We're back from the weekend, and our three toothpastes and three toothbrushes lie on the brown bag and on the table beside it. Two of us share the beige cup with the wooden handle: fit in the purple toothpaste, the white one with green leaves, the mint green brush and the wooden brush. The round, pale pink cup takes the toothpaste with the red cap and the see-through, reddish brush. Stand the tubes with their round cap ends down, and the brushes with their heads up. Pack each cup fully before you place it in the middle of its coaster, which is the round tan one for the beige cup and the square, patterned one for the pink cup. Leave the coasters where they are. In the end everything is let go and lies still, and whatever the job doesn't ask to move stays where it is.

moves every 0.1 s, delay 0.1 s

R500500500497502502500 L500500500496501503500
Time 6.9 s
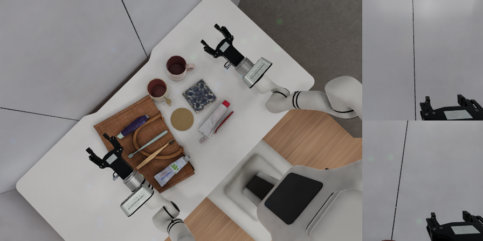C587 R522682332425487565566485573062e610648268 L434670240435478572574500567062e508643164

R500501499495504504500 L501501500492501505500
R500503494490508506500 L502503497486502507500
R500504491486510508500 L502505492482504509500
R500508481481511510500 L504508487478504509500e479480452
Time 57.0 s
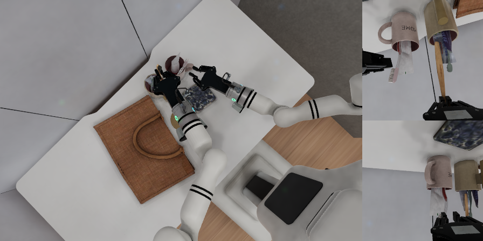C587 R508690302416523549451505413019e624647271 L480671297451530582413492451007e499628183

L502520500
L501522499
L500522498
L502522499e506503505
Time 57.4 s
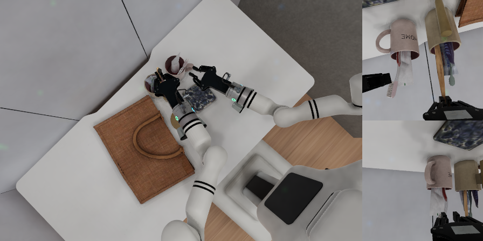C587 R508690302416523549451505413019e624647271 L480679297451529582413492451007e503631184

L501522499e507502506
L500517501
L501517500
L502516500
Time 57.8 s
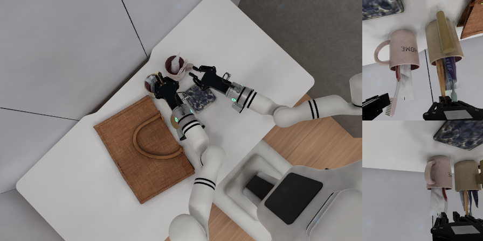C587 R508690302416523549451505413019e624647271 L479687296451529582413492451007e507633186

L502515499
L502512500
L502509500
L502505500
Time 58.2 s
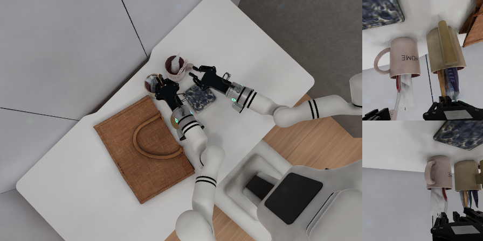C587 R508690302416523549451505413019e624647271 L479691296451530582413492451007e510634187

L502502500
hold
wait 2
L501501500499501500515
L500500500499501500515
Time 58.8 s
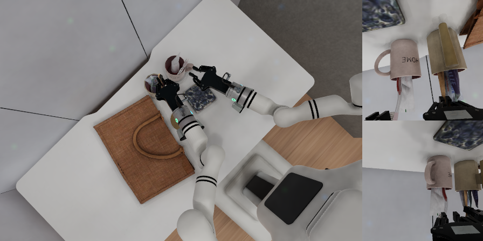C587 R508690302416523549451505413019e624647271 L480692296452530582413492452009e510635187

L498500499500500500512
L498500499
hold
hold
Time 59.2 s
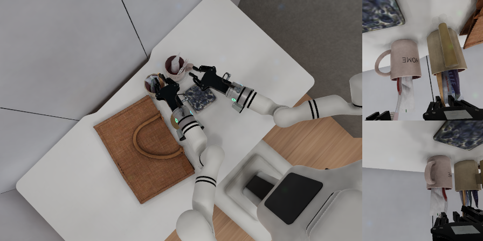C587 R508690302416523549451505413019e624647271 L479692296452530582413492452020e510634186

hold
R497501495502499494500 L504496495
R494503490504499489500 L507492490
R488499486504498486500 L506490484
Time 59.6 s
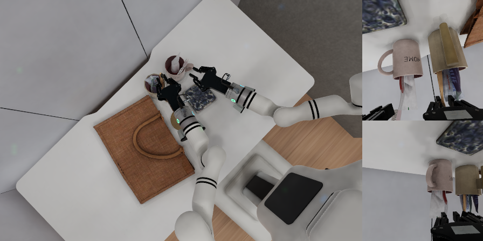C587 R507692300418529549452513413019e621646272 L482690295453530583412492453020e507634184

R486500484504498483500 L504488481500501499500
R483497482503497480500 L502487473501505498500
R483499481502495476500 L496485466502507499500
R482496482500493476512 L486485458501507500500
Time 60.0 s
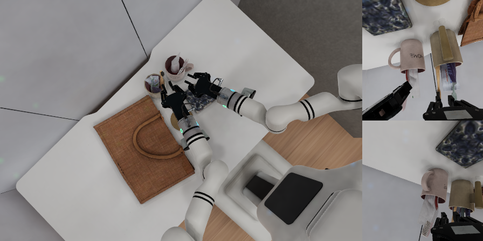C587 R503695295428550548462529412019e611642276 L486685287459530586409494458020e500633175

R482496485498492477512 L484484454501509500500
R483496488493489480507 L478487451501508500500e479480438
R484497490488486483500 L474491451500507502500e488481438
R485497494486484491500 L472496451498506502500
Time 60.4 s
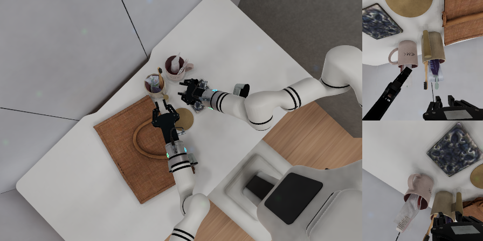C587 R497697285445579526492527404030e593629283 L479678268472527592404497471020e488624152

R485498496484484497500 L472498453497505503500
R489503498485486500500 L473498460498503504500
R488502501487489503500 L477500465498502504500e501485474
R492505501490492503500 L483501474497502504500e501488481
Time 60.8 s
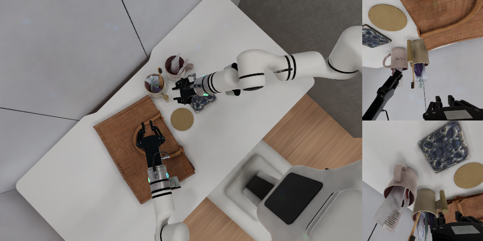C587 R492698281443582494518506402030e591621288 L470677252477528593403495477020e486617137

R493506502493495503500 L486502480497501504500
R496505499496498502500 L492500490
R499502500 L496500496
hold
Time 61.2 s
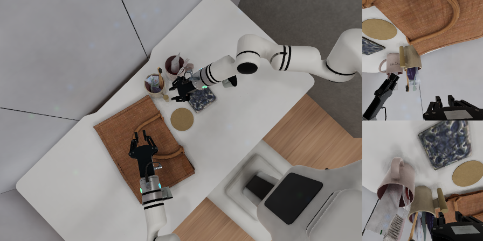C587 R491699282442580487523501403030e590622286 L466678248476530593403491478020e486614134

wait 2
R494507498
R489514495500500499500
R487518493
R486517494
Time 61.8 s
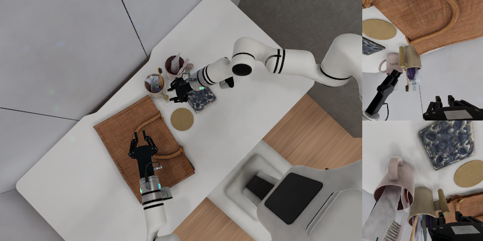C587 R488703281442580487523501403030e587623284 L466678247476530593403491478020e486614133

R490514496
R493510496
R495506497
R496505498
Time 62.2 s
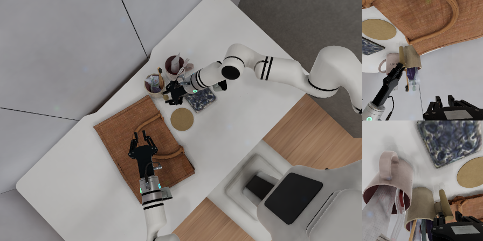C587 R484708280442581487523500403030e581624278 L466678247476530593403491478020e486614133

R498502499499500500478
R499501499499500500478
R500500500500500500488
R500500499500500500489
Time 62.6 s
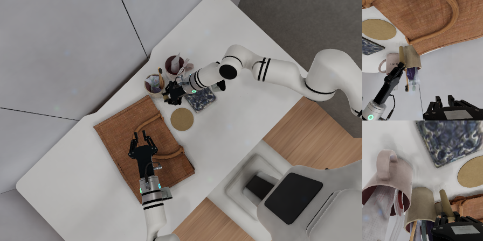C587 R484709280442580486522500403020e579624276 L466678247476530593403491478020e486614133

R500500499500499500489
R500501500500499500489
hold
hold
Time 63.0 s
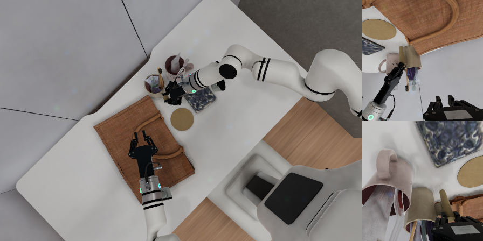C587 R483709280442580486523500403020e579624276 L466678247476530593403491478020e486614133

hold
hold
R501492499
R501484499
R508481495
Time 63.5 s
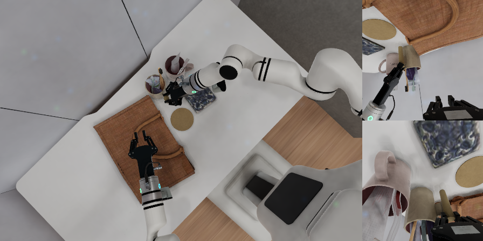C587 R484707279443581486523498403020e582624279 L466678247476530593403491478020e486614133

R515482492
R523486483
R525486480
R525490474
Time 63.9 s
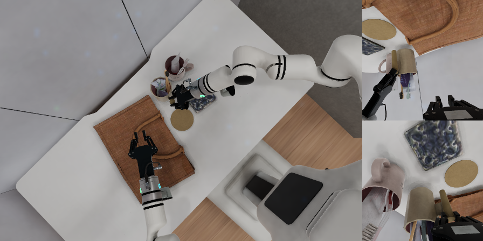C587 R493701273443581486522499402020e592625285 L466678247476530593403491478020e486614133

R523494472
R521498469
R521500468
R521503468
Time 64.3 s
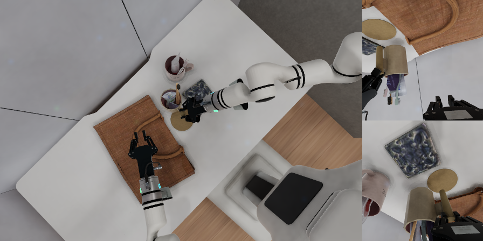C587 R502701261443581487522500402020e600628287 L466678247476530593403491478020e486614133

R521505466
R518506471
R515507475e512518488
R507503486e508512491
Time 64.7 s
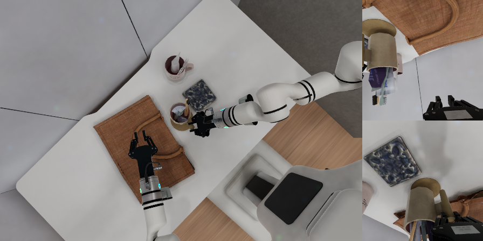C587 R509704251443581487523500403020e604633285 L466678247476530593403491478020e486614133

R502499493
R498497500
R498497501
R498497501
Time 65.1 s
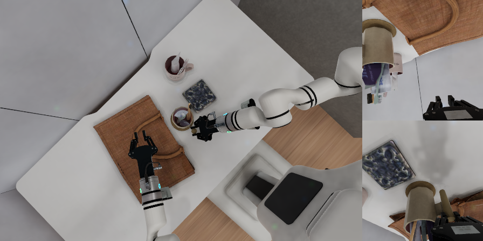C587 R510705248443581486523499403020e605636283 L466678247476530593403491478020e486614133

R498497501
R498498501
R498499500
hold
hold
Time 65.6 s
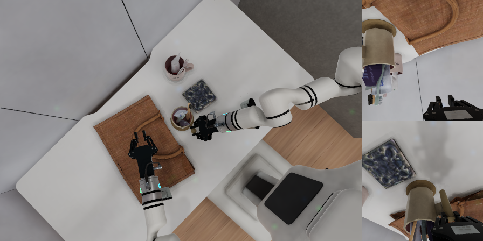C587 R510704249442581486523500403020e605636283 L466678247476530593403491478020e486614133

hold
R499504501
R498508502
R500509501
R502508499
R502506498
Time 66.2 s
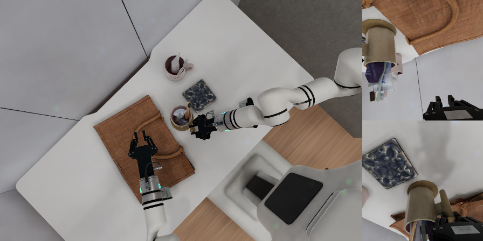C587 R509707250442580486523500403020e605636282 L466678247476530593403491478020e486614133

R501506498
R501504499
R502502499
R502502499
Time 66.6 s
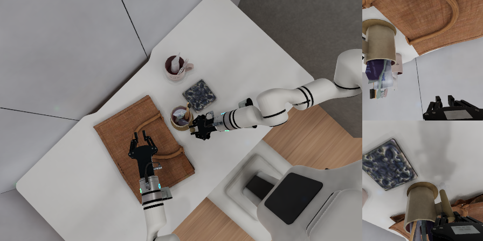C587 R509708249442580486523500403020e606637282 L466678247476530593403491478020e486614133

R502502499
R501501499
R501501499
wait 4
R500500500500500500514
R500500500500500500512
R501501500500500500508
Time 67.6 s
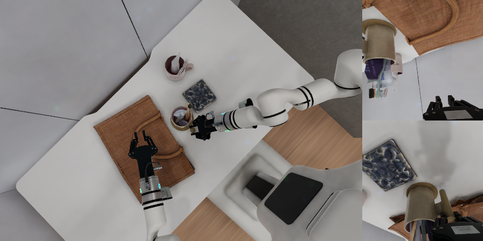C587 R509708249442580486523500403026e606637282 L466678247476530593403491478020e486614133

hold
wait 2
R507492501
R513483503
R514480506
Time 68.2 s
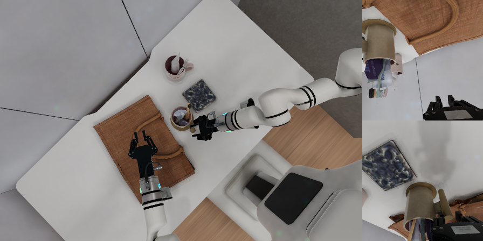C587 R512705249442580486524500403031e608636283 L466678247476530593403491478020e486614133

R513481507
R508488517499501500500
R502495527497502500500
R499497547497504501500
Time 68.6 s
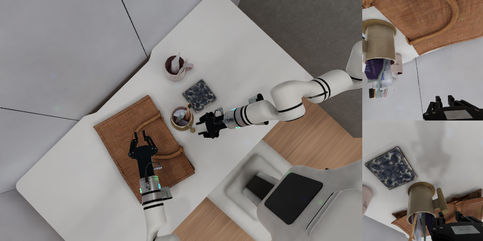C587 R515699254442580484524497403031e613632288 L466678247476530593403491478020e486614133

R499497559498504501500
R499498571499507503500
R499499574499509505500
R500505574500510507500
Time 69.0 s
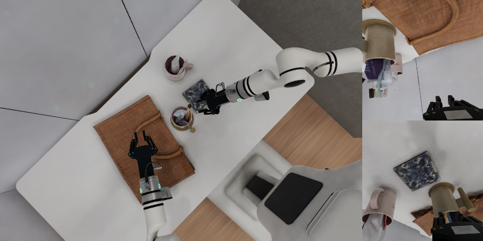C587 R516698277437576484519495402031e619626293 L466678247476530593403491478020e486614133

R499510574502511508500
R499515567501510506500
R498517561501508505500
R497514546500507504500
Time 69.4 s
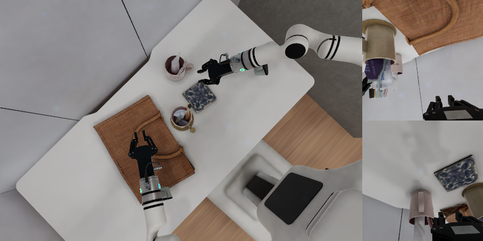C587 R515703305428569494509501400031e622628292 L466678247476530593403491478020e486614133

R498513533499505502500
R497506515
R498502504
R499500498
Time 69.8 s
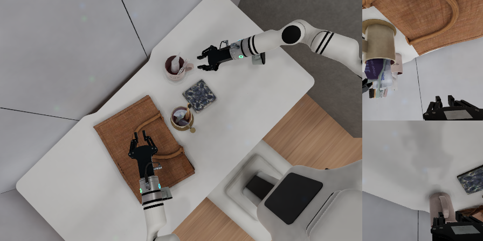C587 R515706313427568497505501400031e618631290 L466678247476530593403491478020e486614133

R499499500
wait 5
R493506499499500501500
R487513498499501502500
R484516496
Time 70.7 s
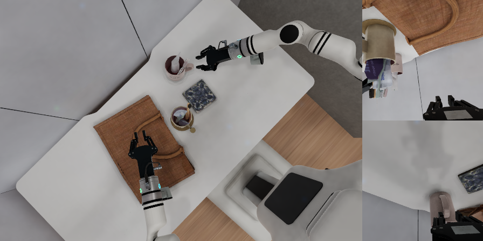C587 R513708314426567497505501400031e615632288 L466678247476530593403491478020e486614133

R484516496
R486511497
R491509497
R494506498
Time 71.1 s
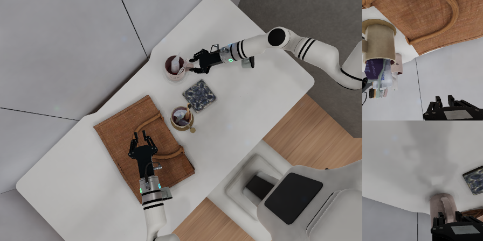C587 R507713313426567497504500400031e607634285 L466678247476530593403491478020e486614133

R496505499
R498502499500499500475
R499501499500500500475
R500500500500500500486
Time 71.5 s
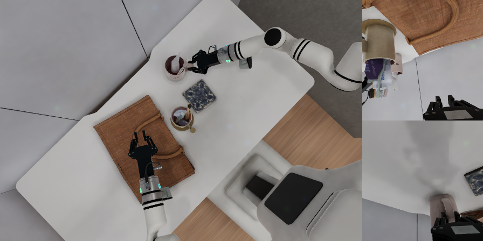C587 R506714313426567497504500400015e603633284 L466678247476530593403491478020e486614133

R500500500500500500492
R500501500500500500492
R500501500500500500492
hold
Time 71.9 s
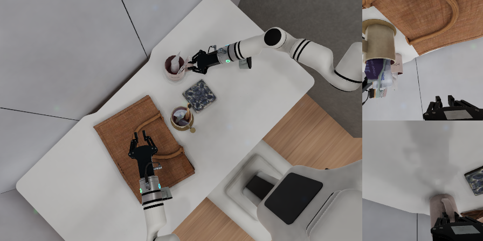C587 R506714313425567497504500400015e603633284 L466678247476530593403491478020e486614133

hold
hold
hold
hold
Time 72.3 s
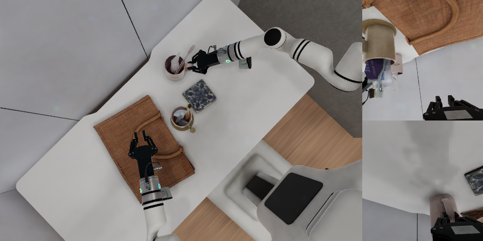C587 R506714313425567497504500400015e604633285 L466678247476530593403491478020e486614133

hold
R501491499
R501483498
R507479492
R513480485
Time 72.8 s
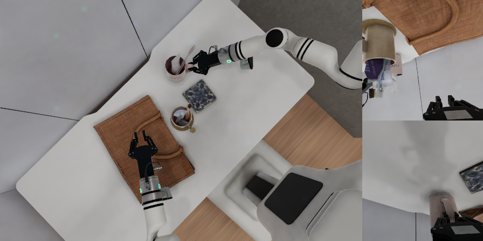C587 R507709311426567497503499400015e611633286 L466678247476530593403491478020e486614133

R522488477
R525492475
R528497474
R528500474
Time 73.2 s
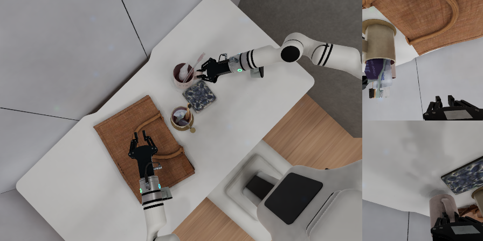C587 R517708300426567497504499400015e626633287 L466678247476530593403491478020e486614133

R528500474
R528499473e534506486
R523497476e530507484
R519497478
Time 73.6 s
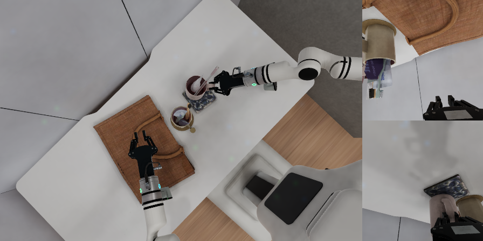C587 R528709290427568497504500400015e637634284 L466678247476530593403491478020e486614133

R508495488
R501496496
R497496500
R498496500
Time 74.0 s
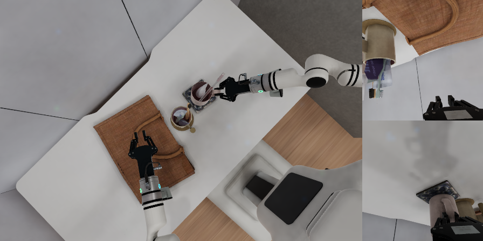C587 R532709286426568497504500400015e642635280 L466678247476530593403491478020e486614133

R498496500
R497496500
R498497501
R499498501
hold
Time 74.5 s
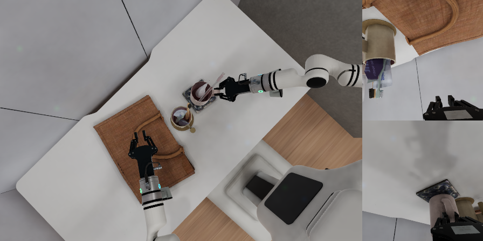C587 R531708286426567497504500400015e643635280 L466678247476530593403491478020e486614133

hold
hold
R499504501
R499509502
R500510500
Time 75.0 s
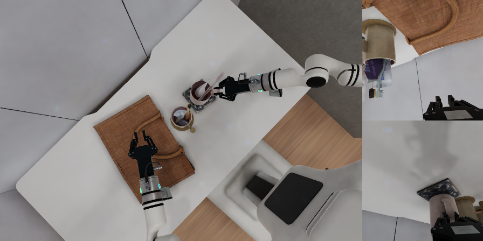C587 R531709287425566497504500400015e642635280 L466678247476530593403491478020e486614133

R501507498
R500505498
R500506499
R500504499
